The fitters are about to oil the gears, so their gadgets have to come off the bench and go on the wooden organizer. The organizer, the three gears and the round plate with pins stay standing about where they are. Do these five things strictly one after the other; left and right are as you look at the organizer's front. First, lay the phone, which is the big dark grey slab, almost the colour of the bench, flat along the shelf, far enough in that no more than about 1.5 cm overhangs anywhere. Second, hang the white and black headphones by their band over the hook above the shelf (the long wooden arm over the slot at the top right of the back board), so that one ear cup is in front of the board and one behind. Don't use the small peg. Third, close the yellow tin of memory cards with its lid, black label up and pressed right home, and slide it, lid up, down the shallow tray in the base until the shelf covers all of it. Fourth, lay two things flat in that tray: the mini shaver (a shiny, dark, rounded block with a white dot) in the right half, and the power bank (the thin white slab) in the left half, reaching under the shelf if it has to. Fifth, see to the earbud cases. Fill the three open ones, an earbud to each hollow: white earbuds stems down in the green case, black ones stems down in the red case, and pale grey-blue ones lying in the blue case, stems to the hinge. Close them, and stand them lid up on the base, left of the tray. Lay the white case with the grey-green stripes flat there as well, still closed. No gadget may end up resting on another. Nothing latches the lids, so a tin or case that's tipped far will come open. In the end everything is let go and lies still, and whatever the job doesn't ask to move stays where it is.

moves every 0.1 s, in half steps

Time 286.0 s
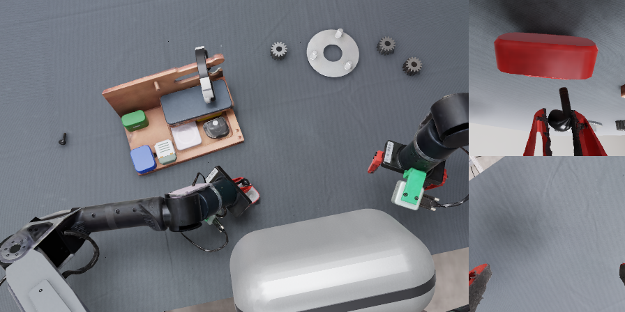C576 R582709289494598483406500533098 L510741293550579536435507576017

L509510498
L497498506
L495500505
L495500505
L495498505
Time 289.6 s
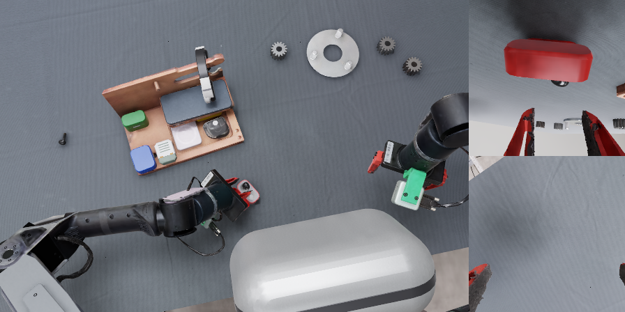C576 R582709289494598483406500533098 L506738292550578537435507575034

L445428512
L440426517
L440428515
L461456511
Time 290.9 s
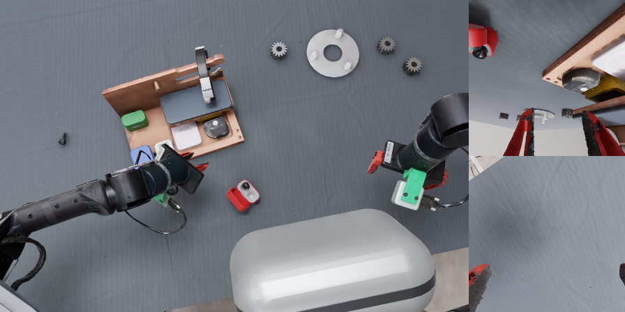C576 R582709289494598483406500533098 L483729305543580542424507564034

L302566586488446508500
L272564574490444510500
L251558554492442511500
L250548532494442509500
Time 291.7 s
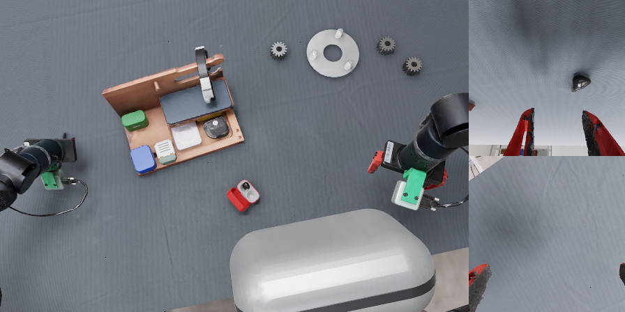C576 R582709289494598483406500533098 L399746321500587550400500500034

L457504490500490502500
L489502496
hold
hold
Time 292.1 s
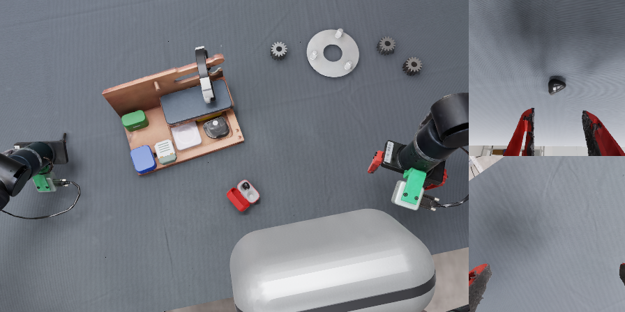C576 R582709289494598483406500533098 L395746320498587550400499497034

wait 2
L502510502500508500500
L503520505500516500500
L501526504498516498500
L503526505498514498500
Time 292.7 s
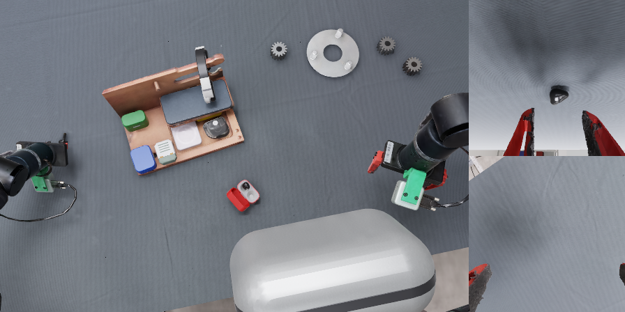C576 R582709289494598483406500533098 L395750320503587550400499508034

L503520507500508500500
L503518507
L505518507
L503518507
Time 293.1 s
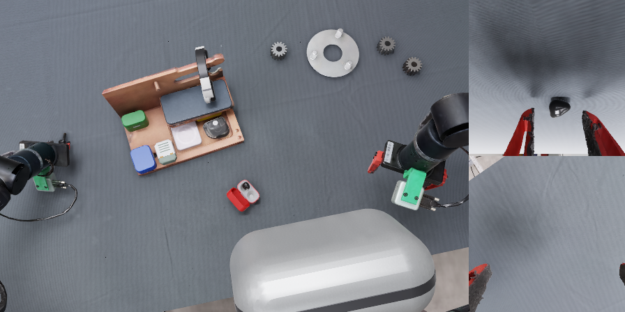C576 R582709289494598483406500533098 L395753321504587550400499510034

L503518505
L503518507
L503512505
L506504503
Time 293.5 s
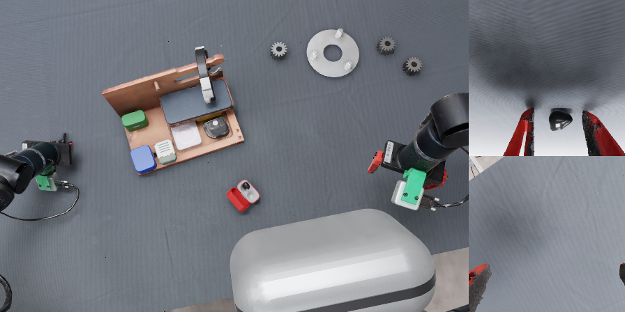C576 R582709289494598483406500533098 L395756322504587550401499510034

hold
hold
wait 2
L502502500498500498466
L502500500498500498466
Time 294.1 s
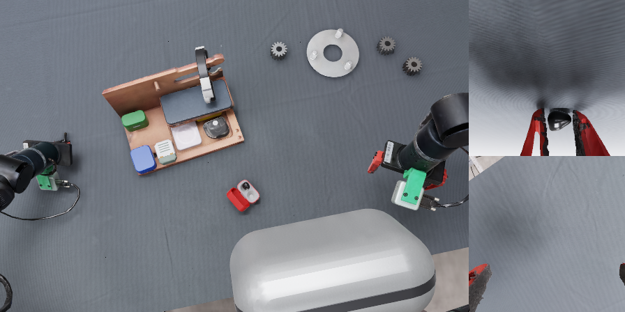C576 R582709289494598483406500533098 L396756322505587550401500510018

L498500500500498500481
L498500500500498500484
L498500498500500502484
L498500498500500500484
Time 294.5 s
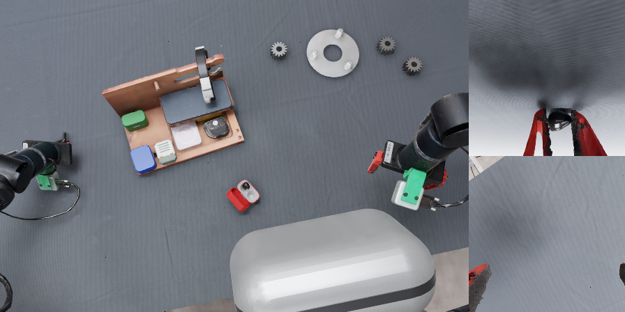C576 R582709289494598483406500533098 L396756322504587550400499509017

L500478498
L500458500
L515430497
L528414491502498502490
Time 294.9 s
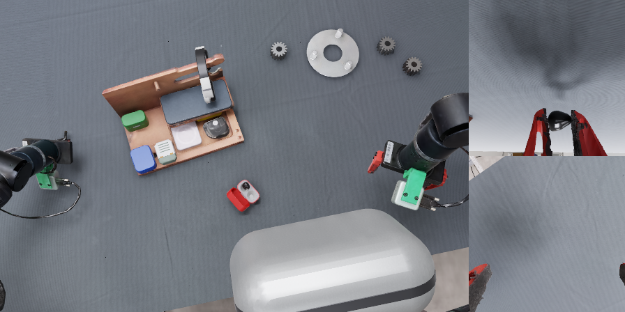C576 R582709289494598483406500533098 L400748321505587549400500509017

L545408486
L552408485
L530442492502478488490
L504476499501456476490
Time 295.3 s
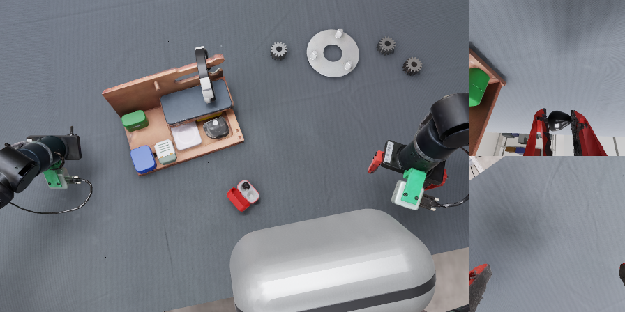C576 R582709289494598483406500533098 L409734320505587550400507498017

L490496498497432463490
L492496498497414453490
L494496499495408450490
L496496499495408450490
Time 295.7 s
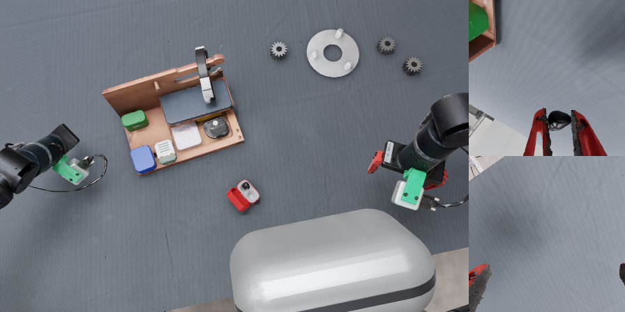C576 R582709289494598483406500533098 L408734319504587549430538439017

L498496502497410451490
L500498502498410449490
L500498502498428459490
L498496502498446469490
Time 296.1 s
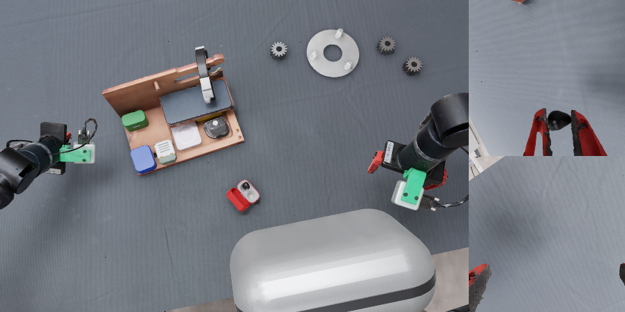C576 R582709289494598483406500533098 L407734319504587549491549414017

L498496502499472484490
L500496502501494496490
L497496504
L498496502
L498496502
L500496502
L499496504
L499496504
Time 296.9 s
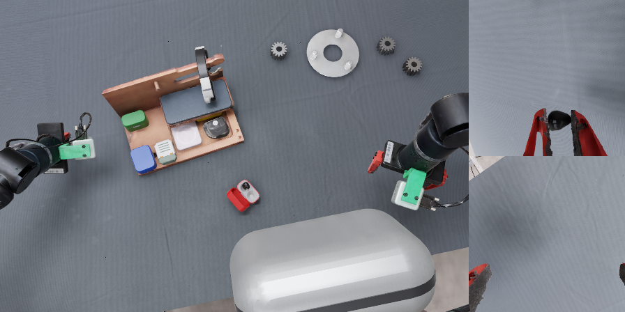C576 R582709289494598483406500533098 L407734319504587549500549413017

hold
hold
hold
L520502502498500498490
L574510506494502489490
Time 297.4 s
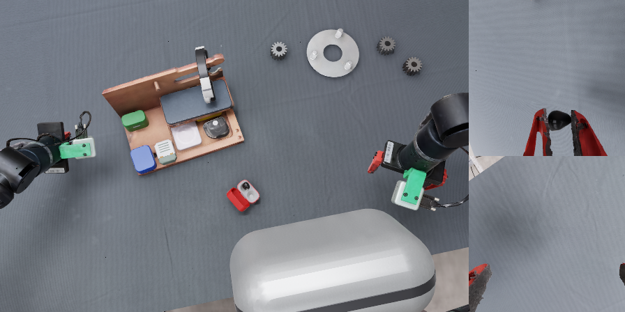C576 R582709289494598483406500533098 L409734320505587549502549413017

L649518508486506477490
L722520500478512467490
L767518480470516464490
L786510451464520465490
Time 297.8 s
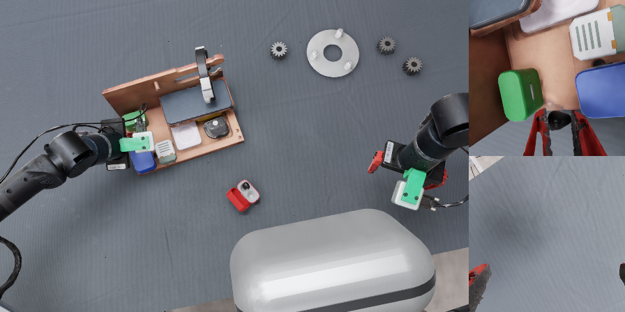C576 R582709289494598483406500533098 L443736319523590537509536407017

L784500420459522470490
L761492393457522478490
L725484380460524484490
L679482382465522491490
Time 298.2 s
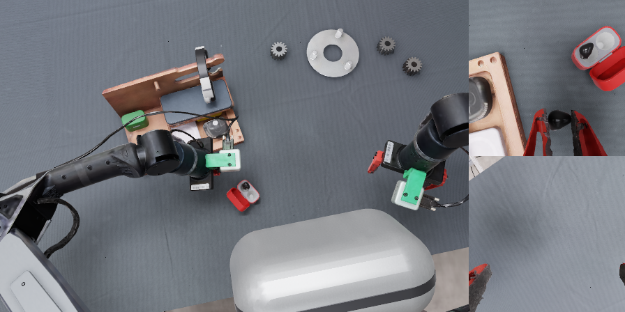C576 R582709289494598483406500533098 L493734301542591507503507400017

L627484400474518497490
L576490433484514499490
L533496468492508498490
L506502489
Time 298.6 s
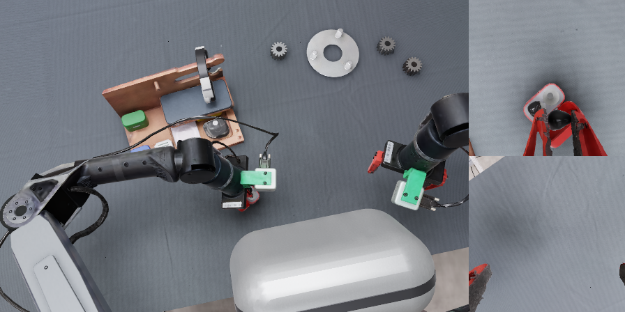C576 R582709289494598483406500533098 L511732288544590493494495400017

L499504494
L499504496
L499504496
L499504496
hold
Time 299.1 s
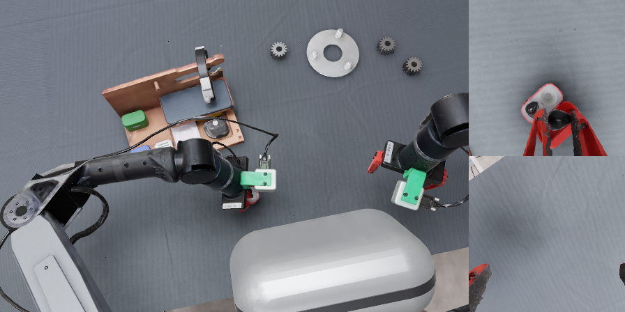C576 R582709289494598483406500533098 L511732288543590492494494400017

hold
hold
L507518503
L521554508
L525566507
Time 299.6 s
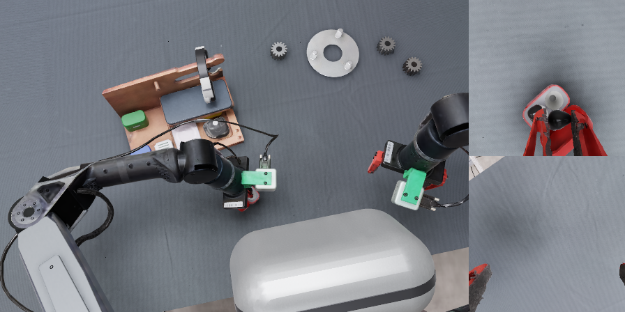C576 R582709289494598483406500533098 L512739289543590492495494400017

L521538498
L510508502
L503498507
L501498506
L501498506
L501498506
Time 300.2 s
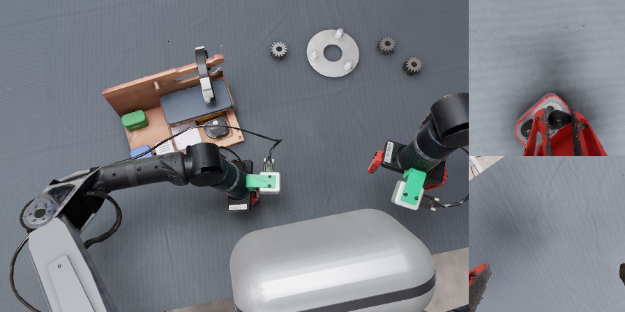C576 R582709289494598483406500533098 L514742288543590491494493400017

L501498504
hold
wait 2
L505508497508512500490
L508516491514526501490
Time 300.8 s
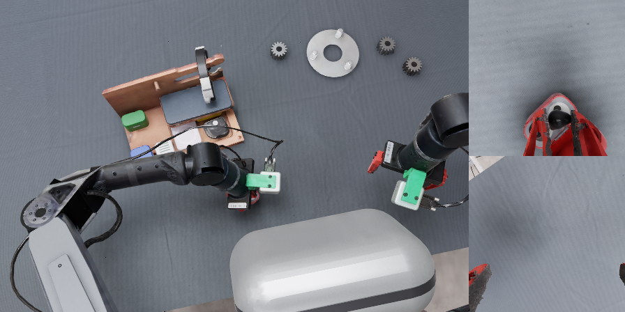C576 R582709289494598483406500533098 L514742289543590493491497400017

L508520489508518500490
L506520491
L501516496
L500514498
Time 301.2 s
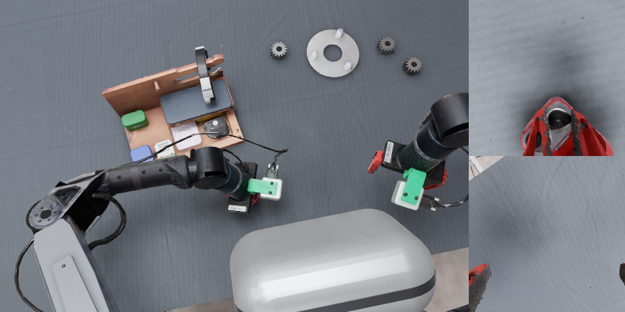C576 R582709289494598483406500533098 L515745288542590493482501402017

L502508498
L503504496
L503502496
L503502496
L503504496
